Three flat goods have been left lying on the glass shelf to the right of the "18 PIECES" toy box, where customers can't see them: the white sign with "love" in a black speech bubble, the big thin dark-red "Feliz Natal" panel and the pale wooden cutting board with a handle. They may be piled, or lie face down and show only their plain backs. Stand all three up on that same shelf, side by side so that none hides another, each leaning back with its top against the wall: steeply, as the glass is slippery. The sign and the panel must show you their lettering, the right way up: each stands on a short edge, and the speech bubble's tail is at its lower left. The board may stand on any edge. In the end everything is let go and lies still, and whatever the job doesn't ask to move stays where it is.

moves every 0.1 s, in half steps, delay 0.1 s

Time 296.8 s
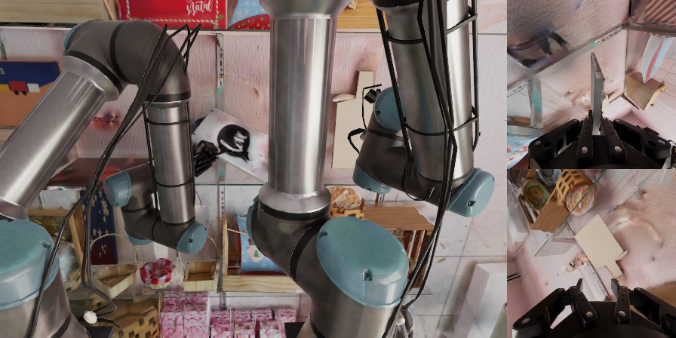C522 R592542456536521591424450542062 L483574467573492567533417454013

L538438540535532546490
L540442545536534544490
L541444547534538544490
L538452544529536537490
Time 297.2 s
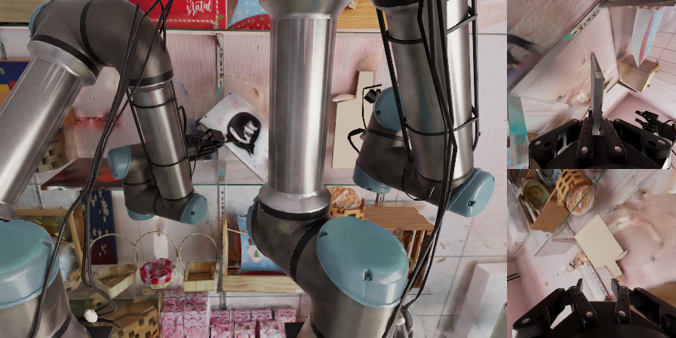C522 R592542456536521591424450542062 L488567472583498556541433438013

L534460542526532530490
L528466539522530526490
L525472532517526521490
L523474532517524519490
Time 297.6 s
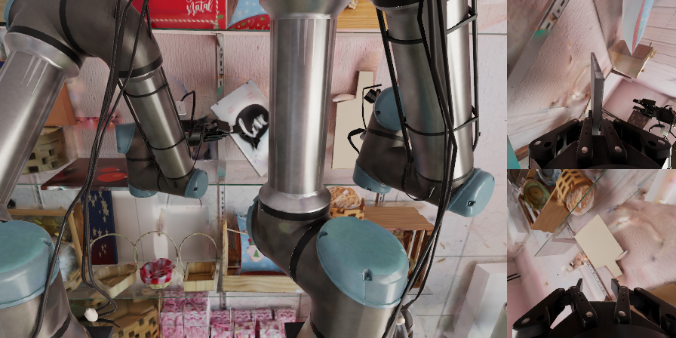C522 R592542456536521591424450542062 L492562477590505544540446426013

L523476532515524519490
L523476532515524519490
L521478532515522519490
L523480532515524519490
